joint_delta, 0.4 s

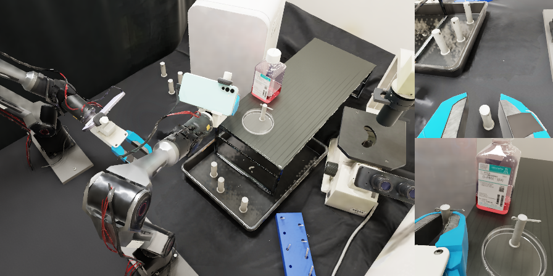R joints 22 74 -38 17 -13 121, 439 -118 215, 91 25 -33, 26 -96 0, 11. L joints -30 60 -9 79 -35 92, 149 -30 81, 24 -82 -52, -97 -21 -11, 32. Camera -108 -562 904, 44 44 -79, 71 -71 0

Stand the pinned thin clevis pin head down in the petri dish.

R440456478642546359489 L500500500500500499501
